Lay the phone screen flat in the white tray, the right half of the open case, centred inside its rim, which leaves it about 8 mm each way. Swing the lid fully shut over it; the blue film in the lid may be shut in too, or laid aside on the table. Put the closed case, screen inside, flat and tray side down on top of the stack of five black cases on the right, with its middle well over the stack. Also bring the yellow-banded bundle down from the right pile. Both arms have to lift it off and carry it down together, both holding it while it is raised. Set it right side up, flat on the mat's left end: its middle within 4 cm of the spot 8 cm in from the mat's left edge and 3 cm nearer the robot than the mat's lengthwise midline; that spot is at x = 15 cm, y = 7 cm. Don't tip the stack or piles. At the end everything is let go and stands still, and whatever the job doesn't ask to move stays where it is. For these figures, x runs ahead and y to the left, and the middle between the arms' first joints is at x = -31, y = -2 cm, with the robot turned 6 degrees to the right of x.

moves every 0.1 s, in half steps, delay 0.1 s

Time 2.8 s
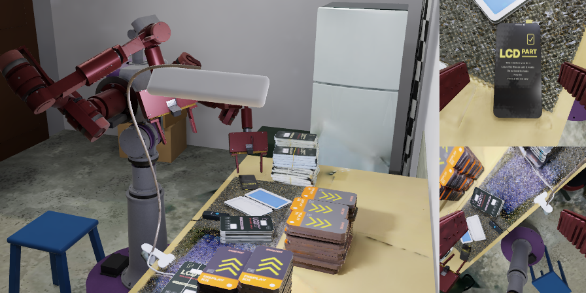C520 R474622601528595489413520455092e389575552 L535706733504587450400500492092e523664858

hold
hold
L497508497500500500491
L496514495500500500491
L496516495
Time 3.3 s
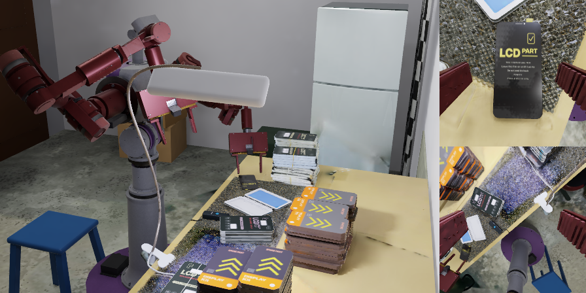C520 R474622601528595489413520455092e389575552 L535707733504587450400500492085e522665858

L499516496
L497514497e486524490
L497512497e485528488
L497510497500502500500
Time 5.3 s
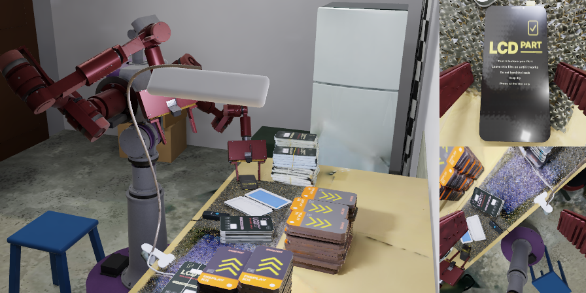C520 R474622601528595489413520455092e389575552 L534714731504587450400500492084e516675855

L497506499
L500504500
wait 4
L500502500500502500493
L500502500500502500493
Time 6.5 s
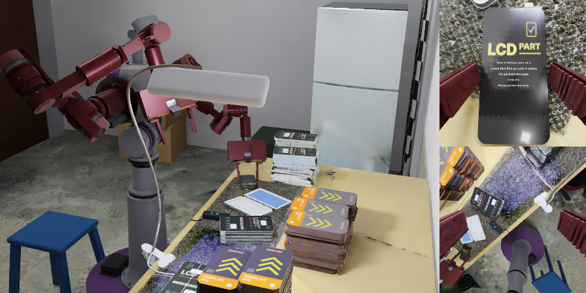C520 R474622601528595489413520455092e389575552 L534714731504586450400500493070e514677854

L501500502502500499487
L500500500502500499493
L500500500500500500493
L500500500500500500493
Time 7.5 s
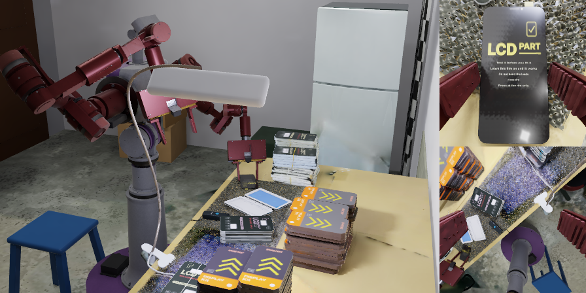C520 R474622601528595489413520455092e389575552 L534714732504587452400500492070e515677854

L500478500
L500474500e500508487
L502478499e497512486
L499490498
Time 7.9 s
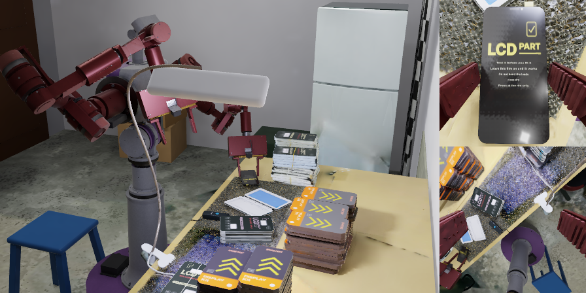C520 R474622601528595489413520455092e389575552 L535708732505587451400501492070e516677853

hold
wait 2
L500500494e505498496
L499498479501494502490e515494484
L498498460501488504490e531488468
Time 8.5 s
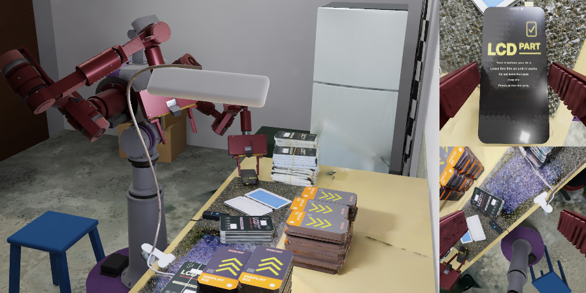C520 R474622601528595489413520455092e389575552 L534708731504587451400500491070e517677851

L497498444501486502490e543482455
L498496435500482500490e549474446
L497496429500480500490e555466440
L497496429499480498490e555460435
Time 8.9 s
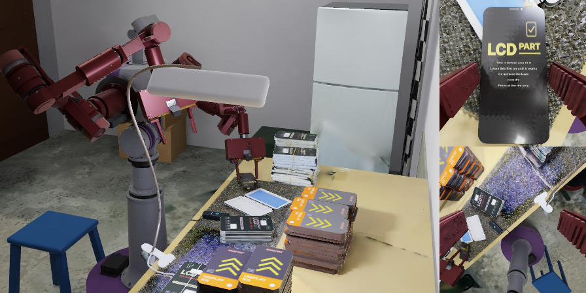C520 R474622601528595489413520455092e389575552 L532708719508588453402497479070e525673841

L500496434499480498490e551456437
L501496444499482496490e546456441
L503498454501484496490e537458448
L500500466501488496490e527466458
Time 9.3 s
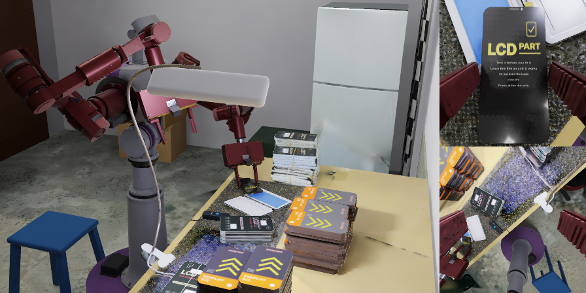C520 R474622601528595489413520455092e389575552 L532708706517587454407499462070e535664829

L501498478499494496490e516480475
L502498493e505492492
hold
hold
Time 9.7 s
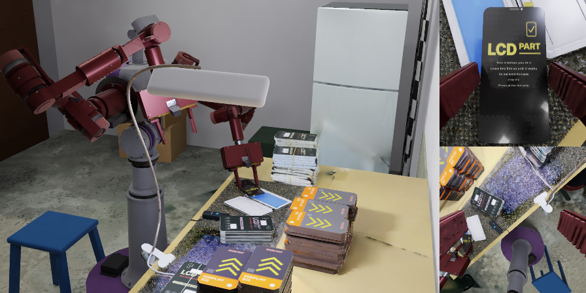C520 R474622601528595489413520455092e389575552 L532708703520587454408500460070e538661821

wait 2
L502502487501496502490e501500480
L504504454503484501490e505502437
L503504416503472501490e503502386
L497498393500466500490e495498357
L488490390499466498490e485494354
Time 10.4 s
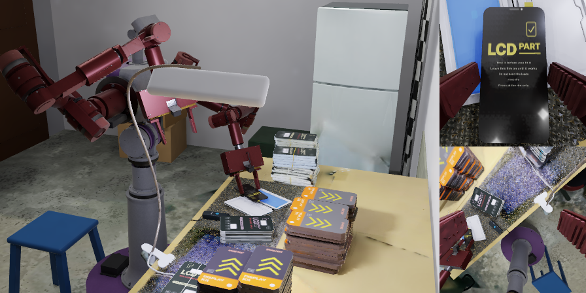C520 R474622601528595489413520455092e389575552 L534709688527588460418499443070e538661806

L482486404499472498490e479490372
L483488436499482498490e483492417
L492494473499492498490e492496467
L498498494
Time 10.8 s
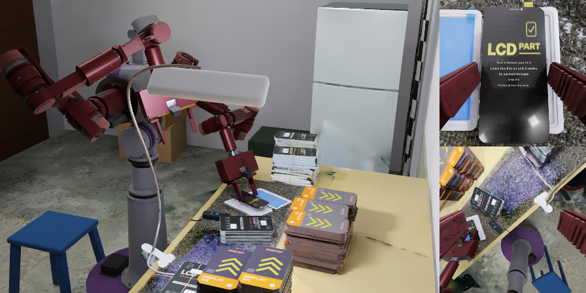C520 R474622601528595489413520455092e389575552 L530707674533587464427499431070e535659786

hold
hold
hold
R500500500500500500460 L499504496
R500500500500500500460 L497508491
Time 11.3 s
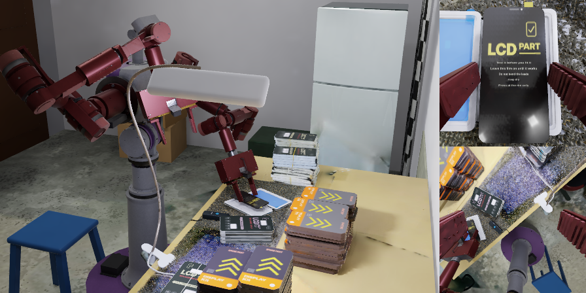C520 R474622601528595489413520455071e389575552 L531707675534587464427500431069e535659785

R500500500500500500473 L496508489500502500490
R500500500500500500487 L497508491
R500500500500500500494 L497508492
L497506492
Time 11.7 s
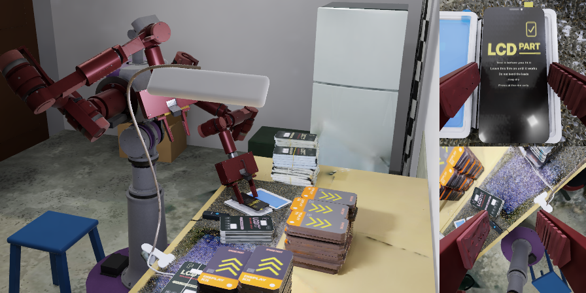C520 R474622601528595489413520455045e389575552 L531708673534587464427500431069e535659784

Re491490505 L497504492
Re491488505 L499506496
L499508498
L499506498
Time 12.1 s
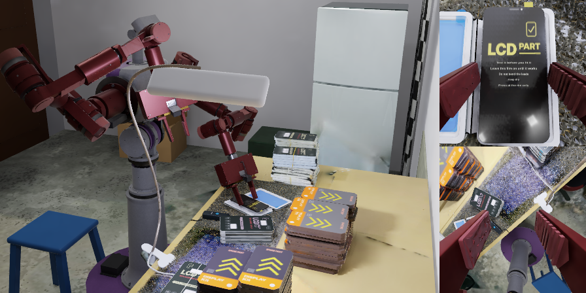C520 R474622601528595489413520455044e388574552 L530710672534587464427500432069e534660783

L499506498
L499506498
L499504498
L499504498500502500490
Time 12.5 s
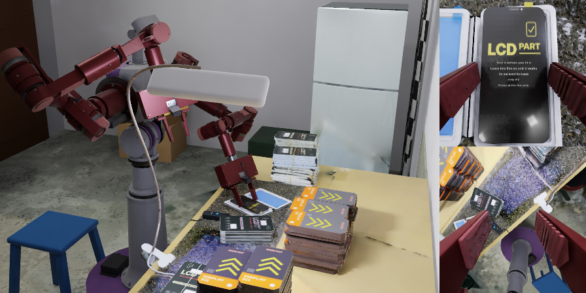C520 R474622601528595489413520455044e388574552 L530711671534587464427500432069e534660783

L499506498
Re491488505 L499506498
Re489488506 L499504498
L499504498
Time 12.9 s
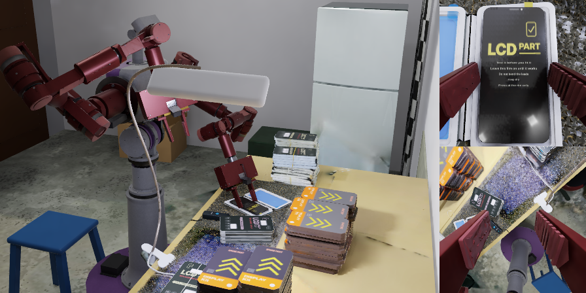C520 R474622601528595489413520455044e387573553 L530712671534587464427500432069e534660783

L500504500
L499504498
L499506498
L500506500
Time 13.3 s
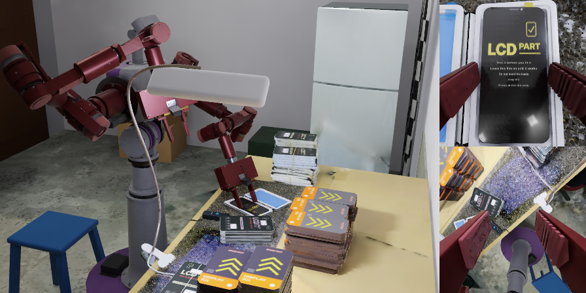C520 R474622601528595489413520455044e387573553 L530713670534587464427500432069e534661783

hold
hold
hold
hold
L500500500500500500514
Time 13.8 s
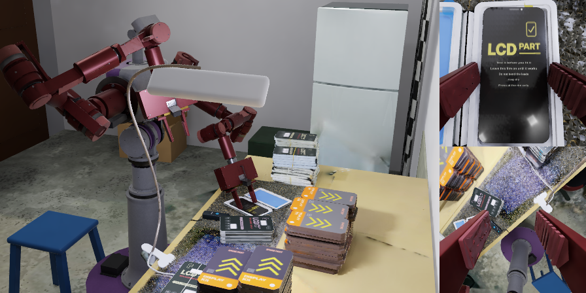C520 R474622601528595489413520455044e387572553 L530713670534587464427500432069e533661783

L499500498500500500511
hold
hold
hold
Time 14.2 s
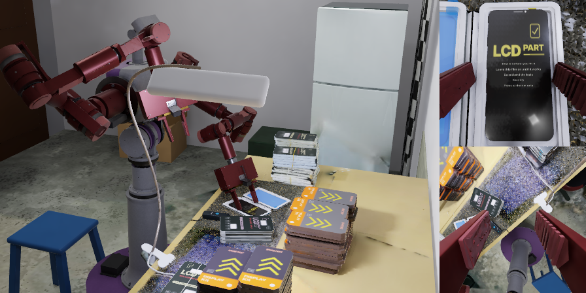C520 R474622601528595489413520455044e387572553 L530713670534587464427500432080e533661783

hold
L500488500
L500476500
L500476500
L502476499
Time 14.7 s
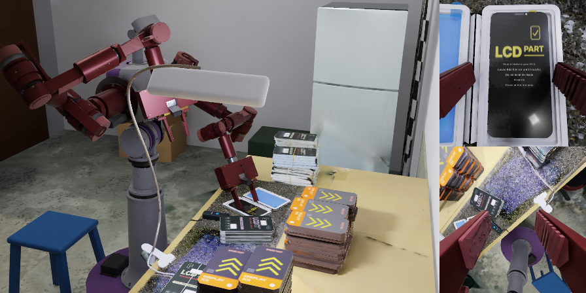C520 R474622601528595489413520455044e387572553 L530711671534587464427500432080e534660783

L500474500
L500476500
L500488500
hold
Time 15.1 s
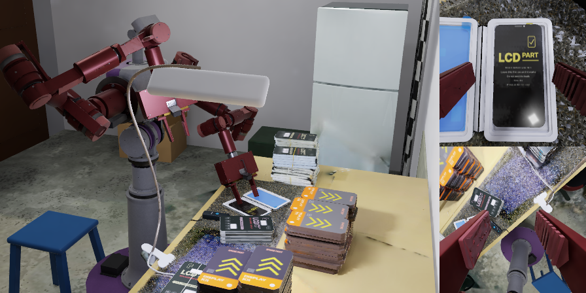C520 R474622601528595489413520455044e387572553 L531707671534587464427500432080e535658782

hold
hold
L510504505501502504500e503500508
L538508518505502515500e511498526
L565508532506502528500e518494544
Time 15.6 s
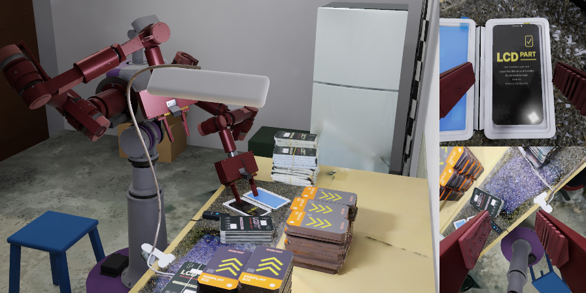C520 R474622601528595489413520455044e387572553 L532707672528589465425498434080e536658785

L577500536502502533500e522492554
L570492530497500533500e518492551
L547488519496500523500e512494534
L518492508496500508500e505498515
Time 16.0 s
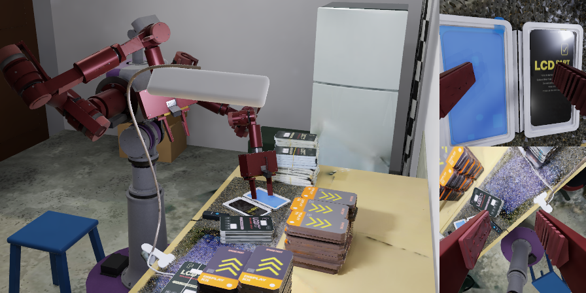C520 R474622601528595489413520455044e387572553 L547706678509593465427482434080e539657793

hold
hold
hold
hold
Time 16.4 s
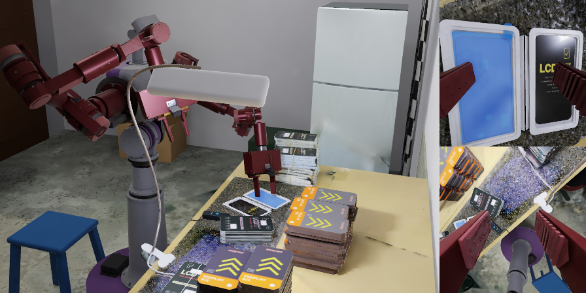C520 R474622601528595489413520455044e387572553 L547706678509593464427481435080e539656794

L512500504501500504500e499498498
L538502512504500511500e501498497
L563502522505500519500e501496496
L569500530503500526500e500496494
L560496529500502530500e500496494
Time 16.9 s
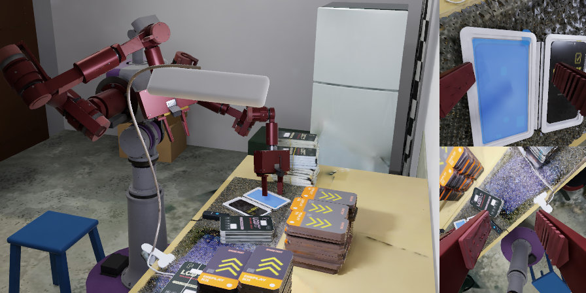C520 R474622601528595489413520455044e387572553 L556706682498594466428476435080e539656794

L543496525498504529500e501496491
L524496515496502518500e501498496
L508498505498500507500e499500498
hold
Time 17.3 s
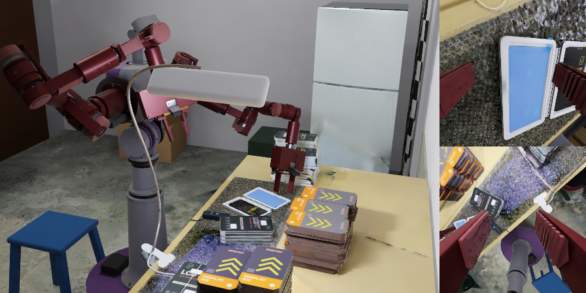C520 R474622601528595489413520455044e387572553 L564706687483592466432463436080e540655793

hold
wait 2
R504502505e503498501
R511512519505502502500e512490504
R520526537510504505500e527480509
